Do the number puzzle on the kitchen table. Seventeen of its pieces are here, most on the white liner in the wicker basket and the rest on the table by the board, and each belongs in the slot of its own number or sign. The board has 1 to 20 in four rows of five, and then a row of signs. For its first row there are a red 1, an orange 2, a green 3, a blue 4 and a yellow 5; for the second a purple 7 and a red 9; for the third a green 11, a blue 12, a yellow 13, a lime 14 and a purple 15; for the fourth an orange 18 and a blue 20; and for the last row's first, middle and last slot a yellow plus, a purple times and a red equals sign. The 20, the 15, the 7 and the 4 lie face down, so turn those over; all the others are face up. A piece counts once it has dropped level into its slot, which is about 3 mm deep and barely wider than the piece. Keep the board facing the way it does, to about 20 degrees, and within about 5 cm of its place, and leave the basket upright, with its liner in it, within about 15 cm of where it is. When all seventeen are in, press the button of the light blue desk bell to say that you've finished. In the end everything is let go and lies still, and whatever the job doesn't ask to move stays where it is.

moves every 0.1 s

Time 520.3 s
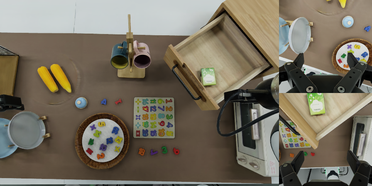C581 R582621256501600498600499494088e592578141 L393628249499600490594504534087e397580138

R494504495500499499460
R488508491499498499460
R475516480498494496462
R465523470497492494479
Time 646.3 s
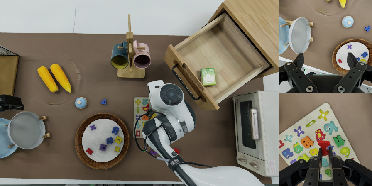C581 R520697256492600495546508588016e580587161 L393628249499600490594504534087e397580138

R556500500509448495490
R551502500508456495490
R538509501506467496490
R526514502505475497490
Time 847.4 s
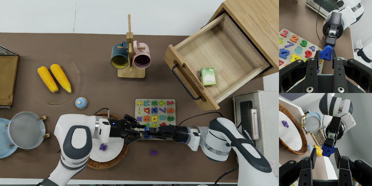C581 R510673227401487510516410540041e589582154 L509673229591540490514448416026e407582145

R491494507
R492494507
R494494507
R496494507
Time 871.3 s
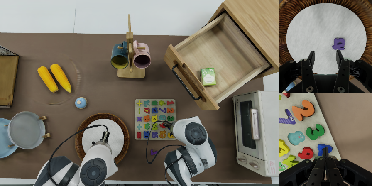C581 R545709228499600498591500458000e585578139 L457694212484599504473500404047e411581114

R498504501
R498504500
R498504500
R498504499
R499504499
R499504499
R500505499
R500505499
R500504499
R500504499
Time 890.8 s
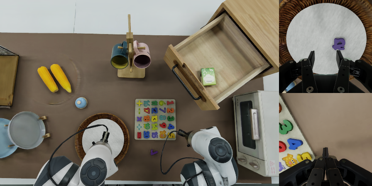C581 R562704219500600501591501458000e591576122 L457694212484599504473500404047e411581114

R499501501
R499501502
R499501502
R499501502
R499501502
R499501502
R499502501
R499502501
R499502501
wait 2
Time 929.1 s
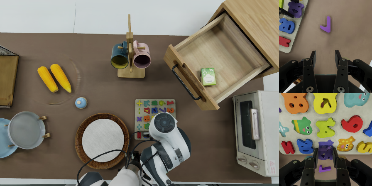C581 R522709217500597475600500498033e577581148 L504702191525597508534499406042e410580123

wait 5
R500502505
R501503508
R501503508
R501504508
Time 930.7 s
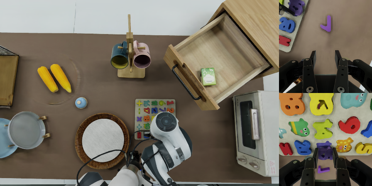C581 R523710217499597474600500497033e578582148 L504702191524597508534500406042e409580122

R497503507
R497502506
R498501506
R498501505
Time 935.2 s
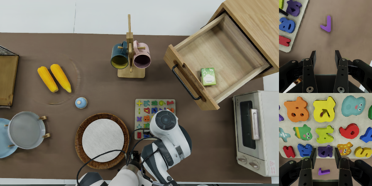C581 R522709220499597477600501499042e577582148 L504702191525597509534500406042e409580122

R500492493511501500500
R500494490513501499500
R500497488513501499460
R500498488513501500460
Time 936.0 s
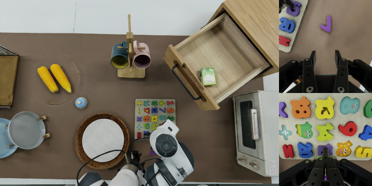C581 R522709219500600498600500500001e581579139 L504702191525597509534500406042e409580122

R500502494503502500500
R499500495
R499498496
R498497496
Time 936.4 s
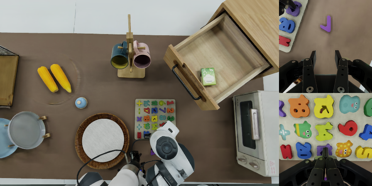C581 R523710219500600499600500499001e581579139 L504702191525597509534500406042e409580122

R498497496
R498497496
R499497496
R499498497
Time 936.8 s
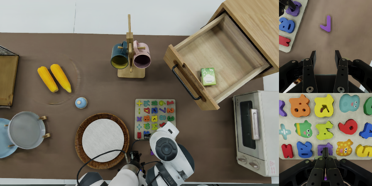C581 R522709218500600500600500498001e581578138 L504702191525597508534500406042e409580123

R500499498
hold
hold
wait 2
L496501496
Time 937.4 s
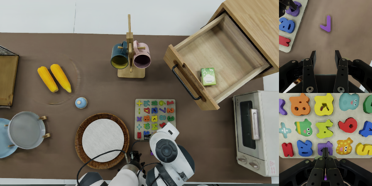C581 R522709217500600500600500498001e581578138 L504702191525597509534500406042e409580123

L492503492
L488505488
L485505487
R499501501 L484503489
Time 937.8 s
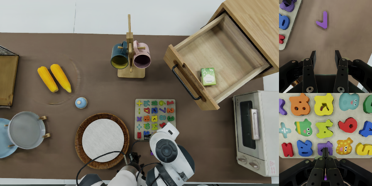C581 R522709217500600500600500498001e581578138 L502705188525597507534498406042e409580122

R499502501 L485500491
R499503501 L488498495
R499504501 L491497497
R499505501 L493497499
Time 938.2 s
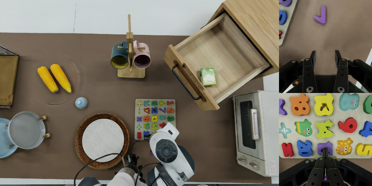C581 R522709217500600500600500498001e581578138 L501705186525597507534498406042e408580120

R499506501 L494497499
R499505501 L494497500
R499505501 L494497499
R499504501 L495498499
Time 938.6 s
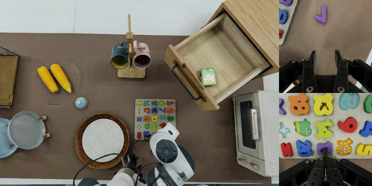C581 R523710217500600500600500498001e581578138 L500705186525597508534499406042e408580119

R499504501 L496498499
R498504502 L498499499
R498503502
R498502502
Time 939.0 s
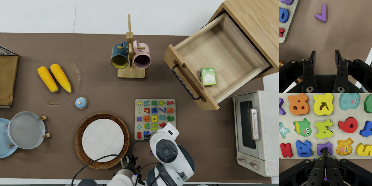C581 R523710217500600500600500498001e581578138 L499704186525596509534500406042e407580117

R499502502
R499502502
R499502502
R499502502
R499502501
R499502501
R499502501
R500502500
R500502500
R500502500
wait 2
R500502499
R501502499
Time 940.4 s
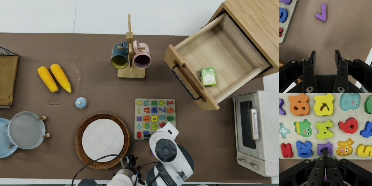C581 R522710218500600500600500498001e581578138 L499705186525597509534500406042e407580117

R501502499
R501502499
R501502499
R500493500500501501518
R500485500500503502518
R499475502499518515517
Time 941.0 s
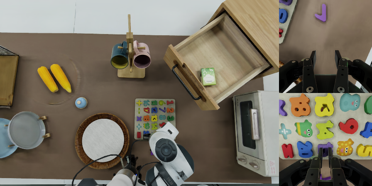C581 R521710218498600500600502496017e581578138 L499704186525596509534500406042e407580118

R498466503498533527500
R500460504494544536500
R505459501491547539500
R506460498486546540500
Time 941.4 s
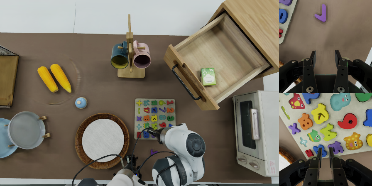C581 R519703222465594501582531452019e585577134 L499704186525596509534500406042e407580118

R504463496483544541500
R501464496477541542500 L506500504
R497465494473538544500 L513500508
R494463496469535545500 L525502515
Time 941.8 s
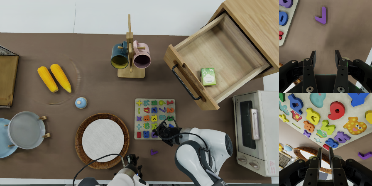C581 R520697223432573505535538415019e590577132 L501704187525596508534499406042e408580120

R493461498466532546500 L534504520
R494460501462527546500 L539506521
R495461505459524547500 L541508521
R495461509456520546500 L538509518
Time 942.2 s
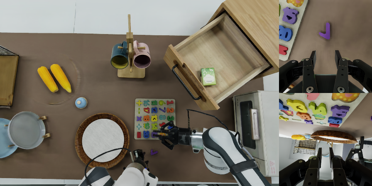C581 R518688223407538505497507400019e591577138 L510704193524597509533500406042e413581130

R495462511454516546500 L534509515
R496463513457510542500 L527509510
R496463515462506538500 L521508507
R497468517473503528500 L515507504
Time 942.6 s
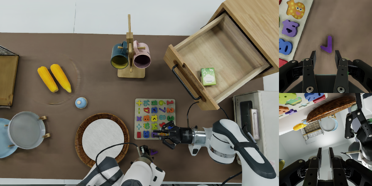C581 R517681224400501507493462408019e588581151 L516707196523597507533499406042e416582140

R498471517482502520500 L511506502
R499475514491502513500 L508506501
R499476512496502509500 L506506501
R500477510499503506500 L505506501
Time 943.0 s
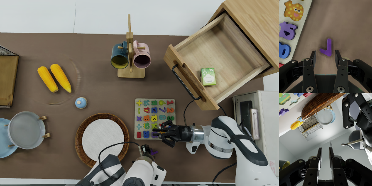C581 R516680225401492507498450414019e586584158 L517709196523597507534498406042e417583143

R501477509501503505500 L505506501
R501478508501503505500 L504506501
R501478508501503505500 L504506501
R501481506501503504500 L504505501
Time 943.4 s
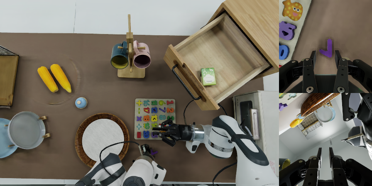C581 R516677227401489508499450414019e586584158 L517711196523597506534498406042e418584145

R501486503501502503500 L504504501
R501490500 L504503500
R501495498 L504501500
R501498497 L504500500
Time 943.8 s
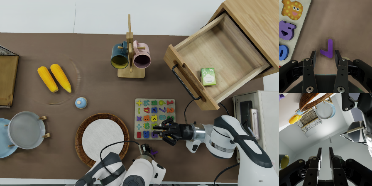C581 R517674228401487509499451413019e587583156 L517712196523597506534498406042e418584146

R500501496 L504500500
R500502497 L504500500
R500502498 L503500499
L502501498
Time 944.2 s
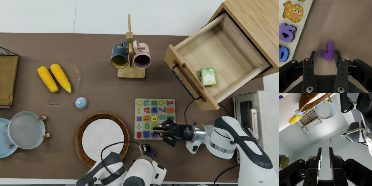C581 R517674228401487509499450413019e587583156 L519712196525597508534499406042e418584146

L500501498
L499501498
L498500499
L498500500
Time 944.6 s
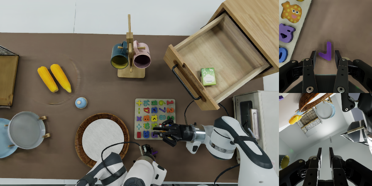C581 R517674227401487509499450413019e587583156 L519712196525597508534499406042e418584146

hold
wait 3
L499499500500500500460
L499499500500500500460
L499499500500500500460
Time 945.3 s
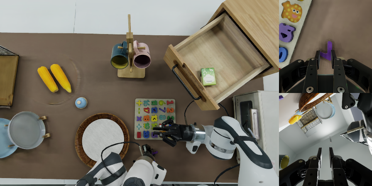C581 R517674227401487509499450413019e587583156 L519712196525597508534499406025e418584146

L499499500500500500474
L499499500500500500474
L499499500500500500474
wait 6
L500492500499499500490
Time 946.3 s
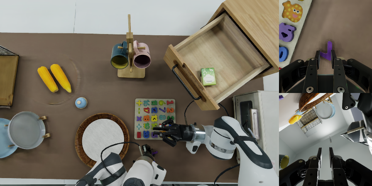C581 R517674227401487509499450413019e587583156 L518712196525596509535499406025e418584145

L500484500499498499490
L498472504494484493490
L495464506489471487490
L490466510484462483490
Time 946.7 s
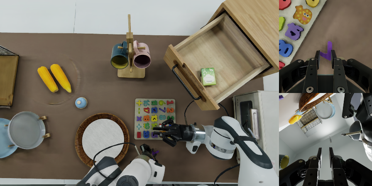C581 R517674227401487509499450413019e587583156 L519706198531595507548490413025e416583141

L487470512481458481490
L486477513478458481490
L488481514475458481490
L490484514472459481490
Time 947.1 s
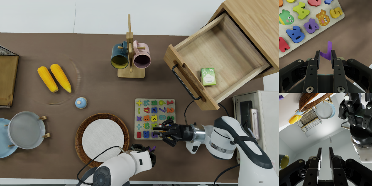C581 R517674227401487509499450413019e587583156 L515697203550586505578457453025e413581133

L492484513469460480490
L494484512466461480490
L496483511463462480490
L497482510460464480490
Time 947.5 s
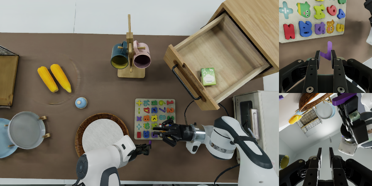C581 R517674227401487509499450413019e587583156 L512694208564577503577436499025e411580131

L498481511459465479490
L498481511457467480490
L498481511455469480490
L498481511453471480490
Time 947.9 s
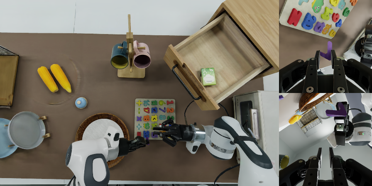C581 R517674227401487509499450413019e587583156 L509688213579561499550436558025e409580133

L497481512452473480490
L497482513450475481490
L497483514449478481490
L497483515447481481490
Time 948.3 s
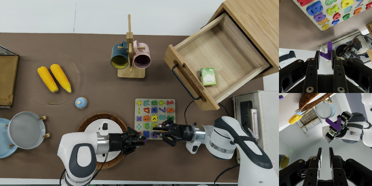C581 R517674227401487509499450413019e587583156 L507683216588546497523463590025e408580135

L497484517447483481490
L496482521445485482490
L497480524445487482490
L499477527450491483490
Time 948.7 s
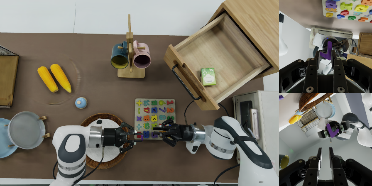C581 R517674227401487509498450413019e587583156 L503677221596526494501520598025e406581142

L501476529456494485490
L508482525470497489490
L515487519482500493490
L518492512491501496490
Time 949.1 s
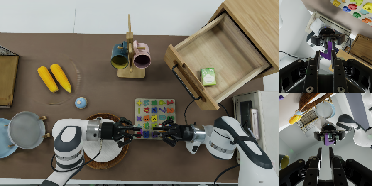C581 R517674227401487509498450413019e587583156 L504672227598516493499546589025e405582148

L518495508495502497490
L516497505496502498490
L514499504497502498490
L512500504497502498490
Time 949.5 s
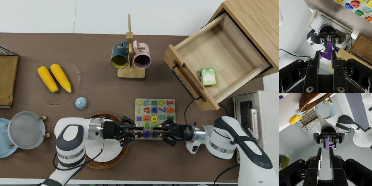C581 R517674227401487509498450413019e587583156 L506671227599515492500548588025e406583149

L510500505498501498490
L509500505498501499490
L509500504
L509501504
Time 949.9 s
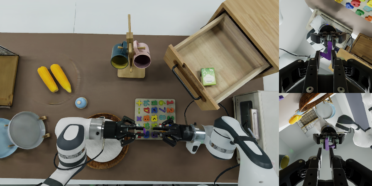C581 R517674227401487509498450413019e587583156 L507671227599514492500549587025e406583150

L508501504
L505502503
L502502502
L500501501
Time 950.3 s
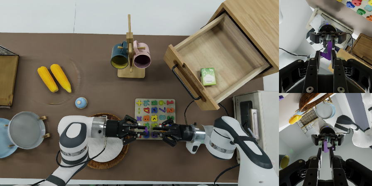C581 R517674227401487509498450413019e587583156 L508671228599513491501550587025e406584152

hold
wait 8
R494501499
R488501499
R485501499
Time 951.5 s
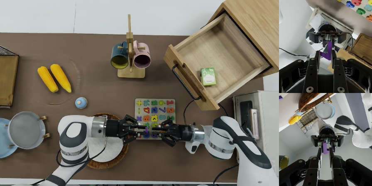C581 R515674227401487509499450413019e587583156 L508671228599513491501550587025e406584152

R485501499
R487502500
R488502500
R489502500
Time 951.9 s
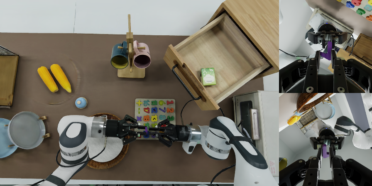C581 R512674227401487509499450413019e586583156 L508671228599514491501550587025e406583152

R489502500
R490503500
R492503501
R494503501
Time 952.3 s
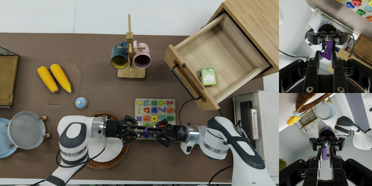C581 R510674227401487509499450413019e585583156 L508671228599514491501550587025e406583152

R496503501
R497502501
R497502501
R497502501
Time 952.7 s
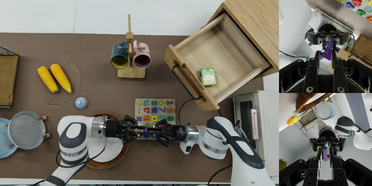C581 R509675227401487509499450413019e585583156 L508671228599514491501550587025e406583151

R498502500
hold
hold
R502499501
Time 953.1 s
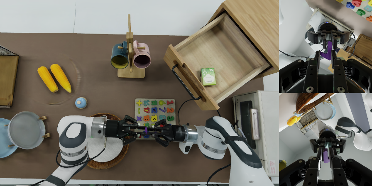C581 R508675227401487509498450413019e584584156 L508671228599514491501550587025e406583151

R502499501
hold
hold
hold
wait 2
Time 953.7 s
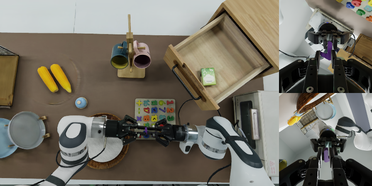C581 R509675227401487509498450413019e584584156 L508671228599514491501550587025e406583151

R500499499500499500482
R500499499500499500482
R500499499500499500483
R501499499500500500492
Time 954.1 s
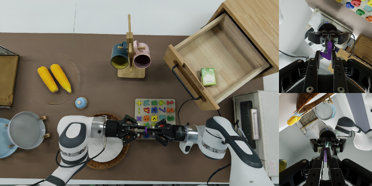C581 R509675227401487509498451413008e584584156 L508671228599514491500550587025e406583151

R501499499500500500492
R501499499500500500492
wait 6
L501500499500501499514
L501500499500501499510
L501500499500501499510
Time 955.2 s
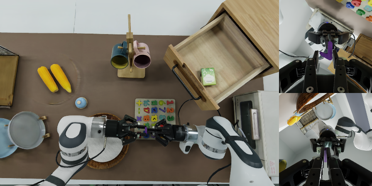C581 R509675227401487509498451413008e584584156 L508671228599514491501550587034e406583151

hold
hold
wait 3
L500502501
hold
